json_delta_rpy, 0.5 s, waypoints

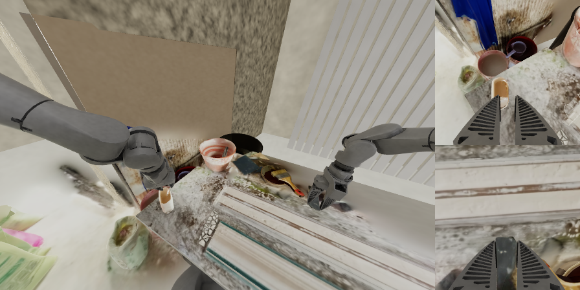R 401 -456 67, -2 3 -100, 53 85 1, 43. L 423 254 170, 39 15 -91, 37 -93 0, 31. Base. Camera 45 26 638, 84 -1 -54, 0 -100 1

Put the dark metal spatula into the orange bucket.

{"right": {"position": {"x": 32.7, "y": 35.3, "z": 56.2}, "rotation": {"roll": 12.0, "pitch": 1.5, "yaw": -15.4}, "grip": 0.32}, "left": {"position": {"x": 0.3, "y": 0.1, "z": 0.0}, "rotation": {"roll": 0.0, "pitch": -0.1, "yaw": 0.1}}, "base": {"forward": -0.2, "left": 0.2, "turn_left": 0.0}}
